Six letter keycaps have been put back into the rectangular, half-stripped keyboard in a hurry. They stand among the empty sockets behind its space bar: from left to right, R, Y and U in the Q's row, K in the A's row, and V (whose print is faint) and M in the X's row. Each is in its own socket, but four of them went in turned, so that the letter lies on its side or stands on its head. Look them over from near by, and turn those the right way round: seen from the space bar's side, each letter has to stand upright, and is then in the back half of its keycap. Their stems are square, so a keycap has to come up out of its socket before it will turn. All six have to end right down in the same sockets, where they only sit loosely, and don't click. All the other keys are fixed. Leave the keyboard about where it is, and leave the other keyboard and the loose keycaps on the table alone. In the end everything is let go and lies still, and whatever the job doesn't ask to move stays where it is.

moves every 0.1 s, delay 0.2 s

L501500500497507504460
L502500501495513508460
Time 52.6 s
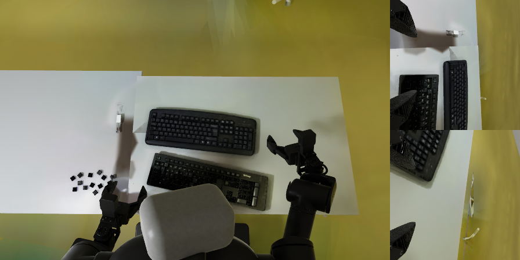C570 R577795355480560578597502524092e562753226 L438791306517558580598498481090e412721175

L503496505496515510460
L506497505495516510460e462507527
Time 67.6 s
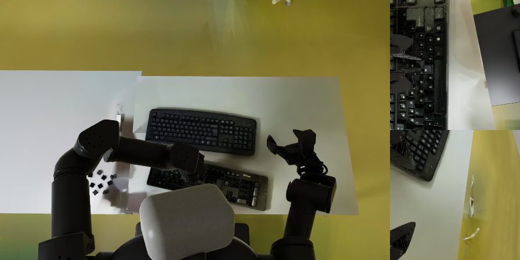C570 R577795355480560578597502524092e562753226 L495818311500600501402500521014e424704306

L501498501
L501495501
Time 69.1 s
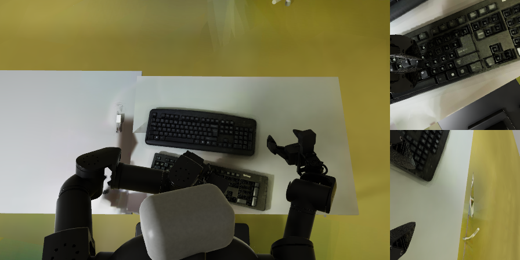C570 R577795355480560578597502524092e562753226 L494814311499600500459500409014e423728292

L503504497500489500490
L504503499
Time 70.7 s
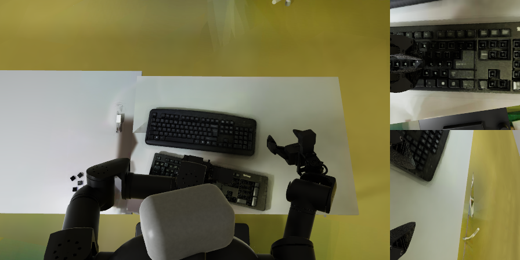C570 R577795355480560578597502524092e562753226 L495816311500600500478500402014e428734286

L500503498
hold
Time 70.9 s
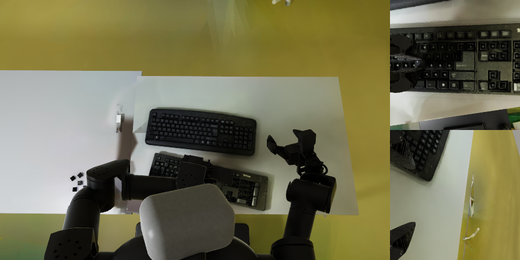C570 R577795355480560578597502524092e562753226 L495817311500600500478500402014e428735285

hold
hold
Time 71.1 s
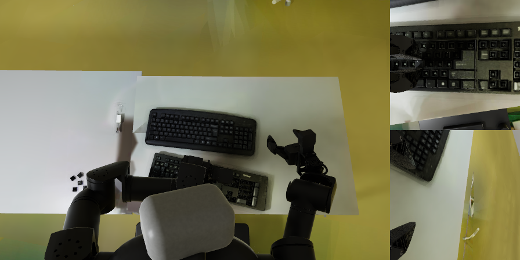C570 R577795355480560578597502524092e562753226 L495817311500600500478500402014e428736285

hold
L500500500500500500514
hold
L500498500
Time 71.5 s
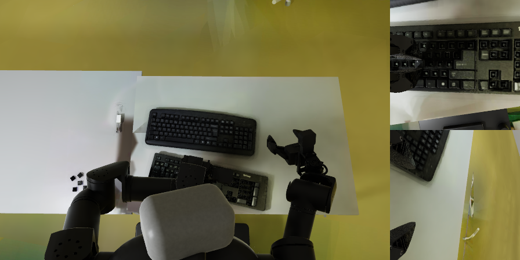C570 R577795355480560578597502524092e562753226 L495817311499600500478500402019e428736285

L500496500500500500496
L494493503500500500504e493502497
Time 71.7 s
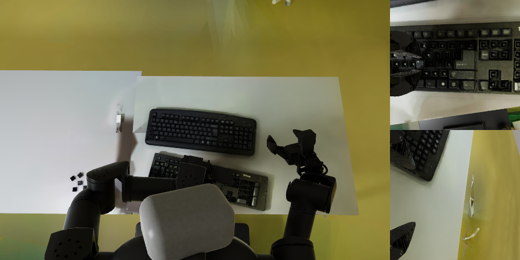C570 R577795355480560578597502524092e562753226 L495817311500600500478500402025e428735285

L487492506e486501497
L481497507
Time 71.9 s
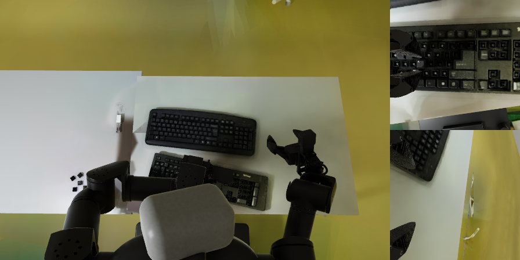C570 R577795355480560578597502524092e562753226 L493815312499600500478500403025e426736285

L480499510
L477500511
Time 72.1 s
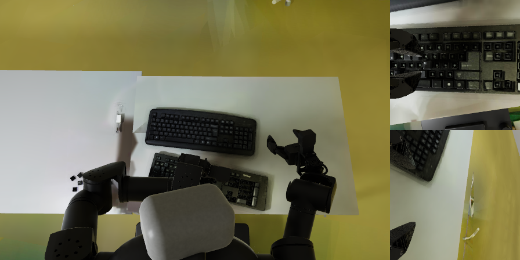C570 R577795355480560578597502524092e562753226 L491814313499600500478500403028e423736284

L478500510
L482500508
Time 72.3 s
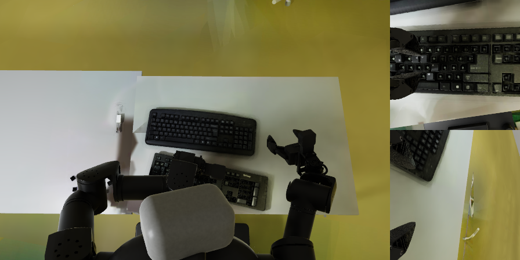C570 R577795355480560578597502524092e562753226 L485815315499600500478500402029e419735284

L486501506
L488501505
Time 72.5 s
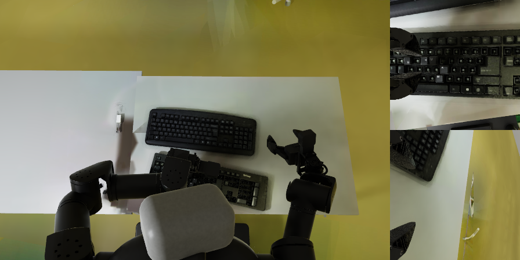C570 R577795355480560578597502524092e562753226 L482815317499600500478500402029e416734284

L489501505
L491500504e492502494
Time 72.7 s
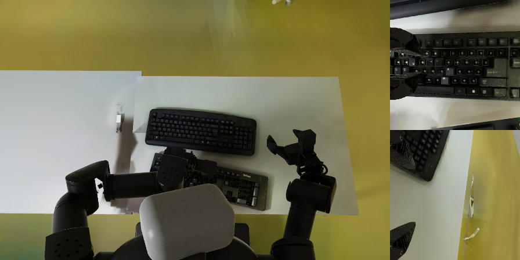C570 R577795355480560578597502524092e562753226 L480815318499600500478500402029e414734283

L495500502e495503494
L496504500
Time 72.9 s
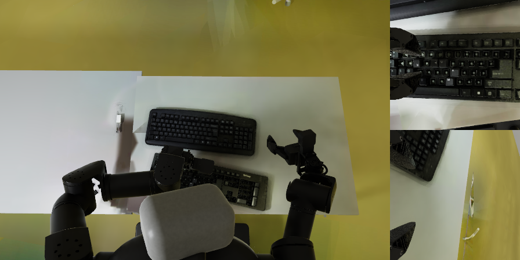C570 R577795355480560578597502524092e562753226 L478815319499600500478500403029e413734282

L496506501
L496506501
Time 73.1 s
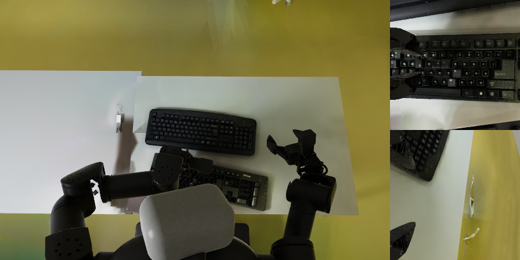C570 R577795355480560578597502524092e562753226 L478815319500600500478500403029e412735281

L498505500
L499505500
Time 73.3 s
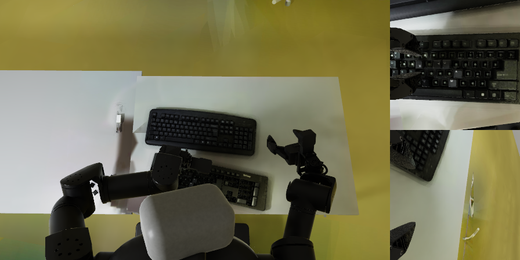C570 R577795355480560578597502524092e562753226 L477816319500600500478500402029e412735281

L499503499
hold
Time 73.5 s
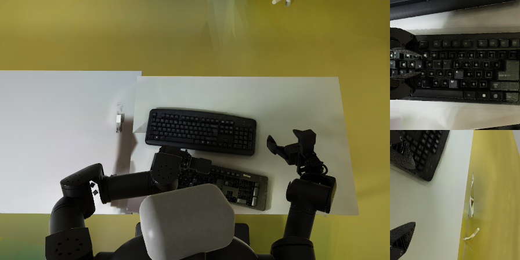C570 R577795355480560578597502524092e562753226 L477818319499600500478500402029e412736281

hold
hold
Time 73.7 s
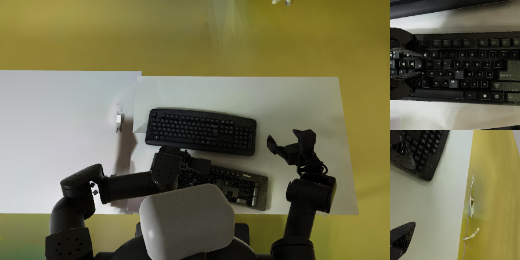C570 R577795355480560578597502524092e562753226 L477818319499600500478500402029e412736280

L500500500500500500491
L500501499500500500491
L500501499500500500483
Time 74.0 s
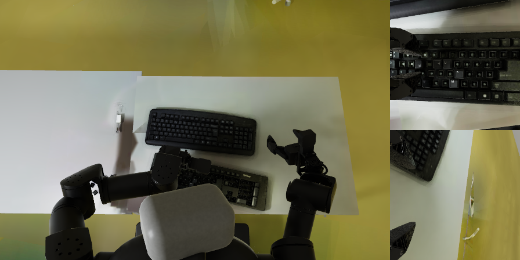C570 R577795355480560578597502524092e562753226 L477818319499600500478500402025e412736280

L500500500500500500485
L500500500500500500487
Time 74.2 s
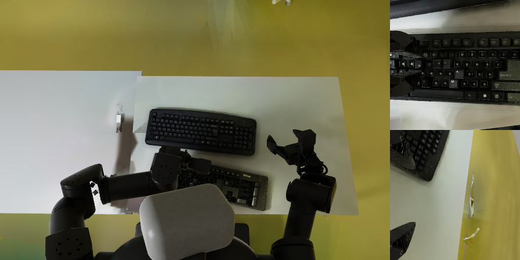C570 R577795355480560578597502524092e562753226 L477818319499600500478500402017e412736280

L500500500500500500489
L500500500500500500494
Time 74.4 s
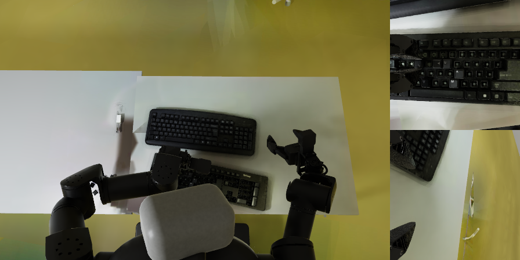C570 R577795355480560578597502524092e562753226 L477818319499600500478500402015e412736280

L500500500500500500494
L500499500500500500493
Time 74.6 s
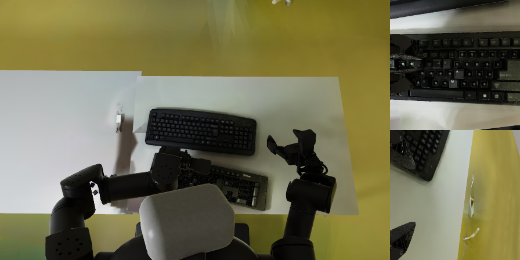C570 R577795355480560578597502524092e562753226 L477818319499600500478500402015e412736280

L500497501
L500495501
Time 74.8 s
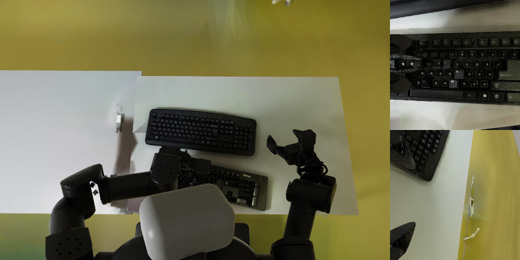C570 R577795355480560578597502524092e562753226 L477818319500600500478500402015e412736280

L499493501
L499492500500508500490
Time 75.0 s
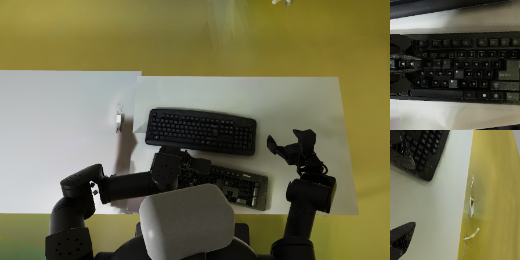C570 R577795355480560578597502524092e562753226 L477817319500600500478500402015e412735281

L499491500500517500490
L498494501500535500490
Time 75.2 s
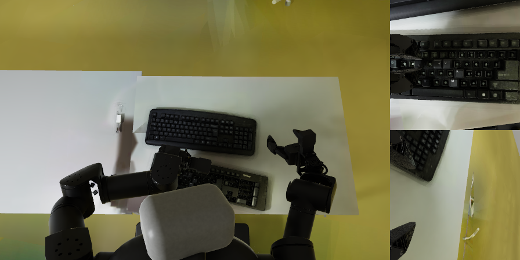C570 R577795355480560578597502524092e562753226 L477815319500600500474500404015e411734281

L497497501500549500490
L494499503501553501490
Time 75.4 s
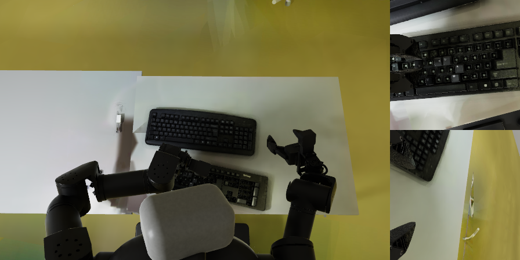C570 R577795355480560578597502524092e562753226 L478814319501600499451500413015e407731283

L494499504501554501490
L494500504501553501490
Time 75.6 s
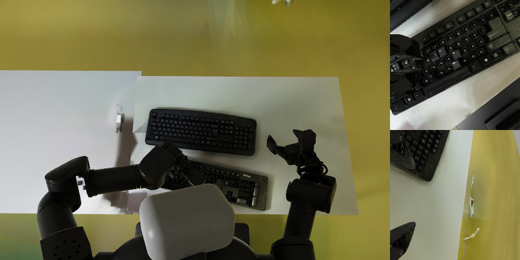C570 R577795355480560578597502524092e562753226 L478814318501600499415500447015e402724287

L494500505501554501490
L494500506501554501490e514478522
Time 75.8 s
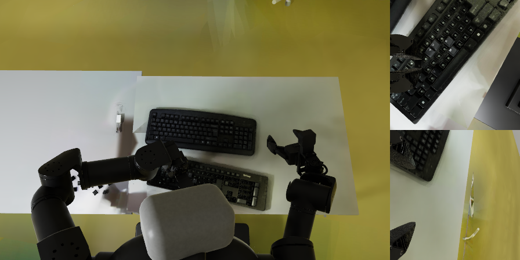C570 R577795355480560578597502524092e562753226 L478814318501600499401501485015e401718291

L496499506501555501490e523480523
L497499505501554501490
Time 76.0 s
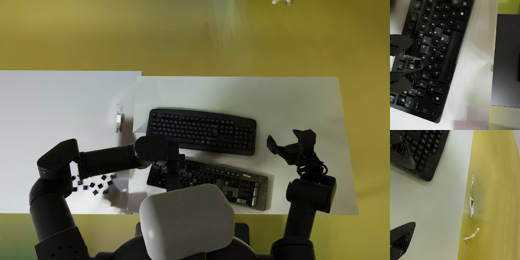C570 R577795355480560578597502524092e562753226 L477814318501600499401501515015e404715294

L498499505501554501490
L498499504501554501490
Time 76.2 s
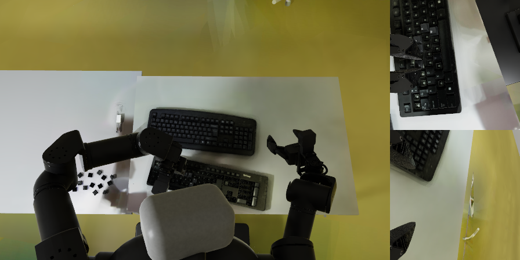C570 R577795355480560578597502524092e562753226 L477814318501600499415502553015e409711299

L499498503501554501490
L500497501501555501490
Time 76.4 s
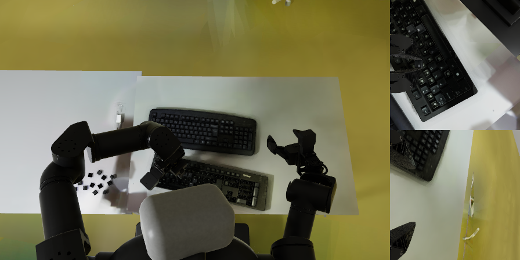C570 R577795355480560578597502524092e562753226 L476815319501600500443501582015e415707303

L500497499501557501490
L497501497501544502490
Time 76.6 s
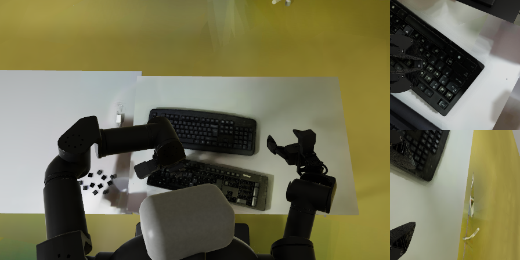C570 R577795355480560578597502524092e562753226 L477814320502600500476500597014e418702305

L493504496500530503490
L494505498500514502490
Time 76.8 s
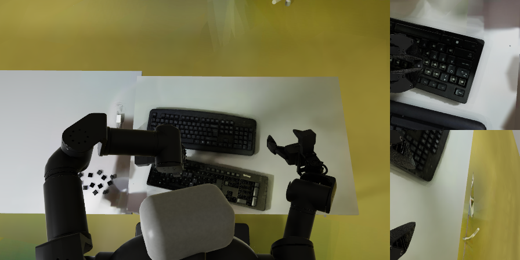C570 R577795355480560578597502524092e562753226 L478814320502600500510499600014e421696307

L496504500500504501490e497504499
L499503500e495508498
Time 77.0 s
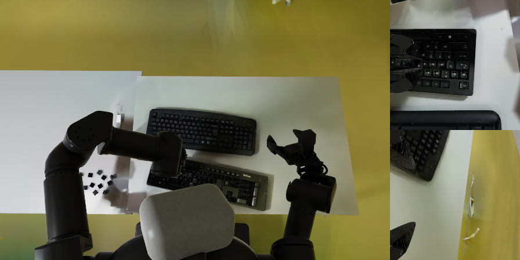C570 R577795355480560578597502524092e562753226 L476815320500600500522500598014e422694308

L500502499
hold
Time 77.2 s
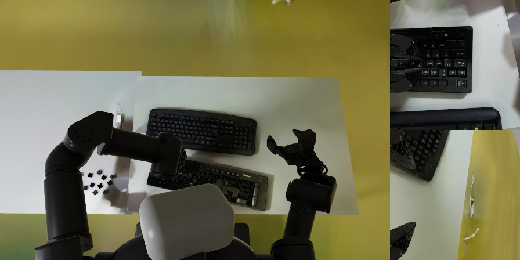C570 R577795355480560578597502524092e562753226 L476816319500600500522500598014e421694308

hold
hold
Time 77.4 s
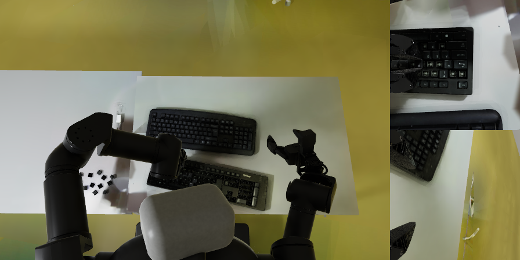C570 R577795355480560578597502524092e562753226 L476816319500600500522500598014e421695308

hold
L499500500
L498501500
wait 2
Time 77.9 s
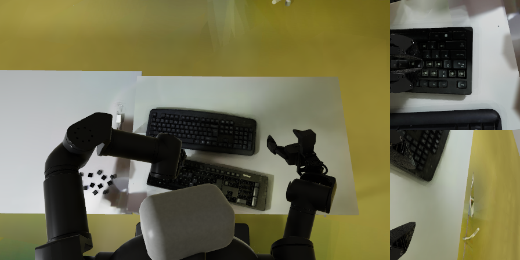C570 R577795355480560578597502524092e562753226 L476816320500600500522500598014e421695308

hold
L500501499
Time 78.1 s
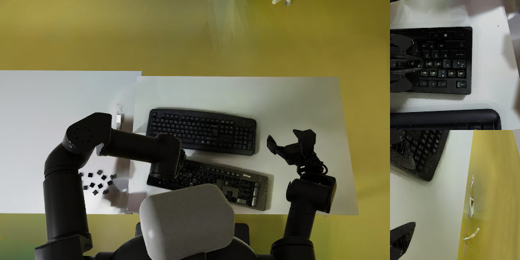C570 R577795355480560578597502524092e562753226 L476816320500600500522500598014e421695307

L500502500
Le497506498
L500502500e497506498
L501502499
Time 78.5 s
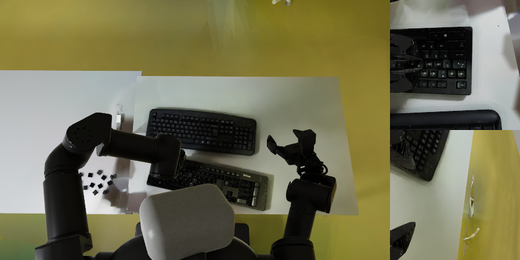C570 R577795355480560578597502524092e562753226 L476817320500600500522500598014e420696307

L500501500
hold
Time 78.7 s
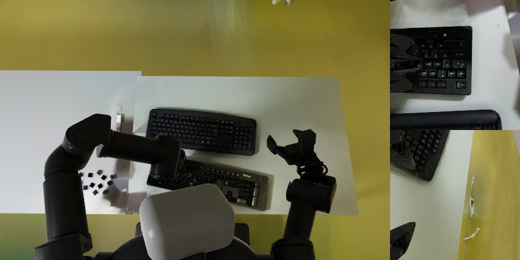C570 R577795355480560578597502524092e562753226 L476817319500600500522500598014e420697307

hold
hold
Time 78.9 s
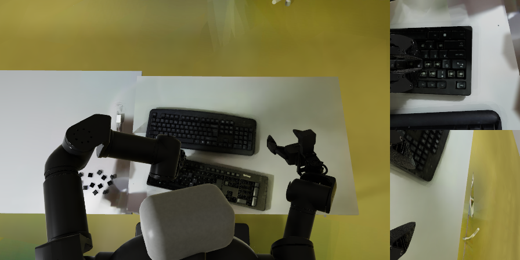C570 R577795355480560578597502524092e562753226 L476817320500600500522500598014e420697307

L501500500500500500514
L501500500500500500505
L500498500
L500496499
